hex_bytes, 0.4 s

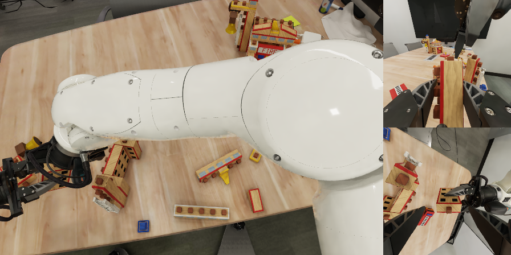R -294 507 211, -55 84 0, -76 -49 -43, 89. L -343 571 210, 85 26 46, 48 -1 -88, 43. Camera 744, 0 86 51, 100 0 0

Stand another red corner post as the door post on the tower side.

80282980E80180281700D7FA7FF8078038077F9FFF
